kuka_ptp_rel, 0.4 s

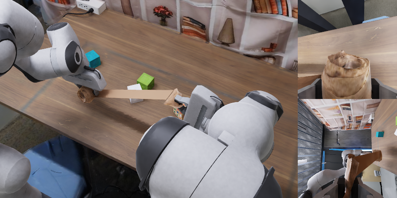R joints 40 -5 -51 -150 86 86 -11, 406 -112 328, 11 99 9, 1 9 -100, 8. L joints 4 6 0 -145 -30 145 -100, 444 256 134, -3 -28 -96, 10 95 -29, 59. Camera -160 -302 1110, 54 27 -79, 46 -89 0

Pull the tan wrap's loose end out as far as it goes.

R: PTP_REL {A1 -2.76, A2 9.94, A3 -2.38, A4 4.46, A5 -2.04, A6 -10.60, A7 -2.50}
R: GRIP(0.0)
L: PTP_REL {A1 -0.52, A2 0.88, A3 1.25, A4 -1.33, A5 4.19, A6 4.30, A7 -4.25}
L: GRIP(52.3)
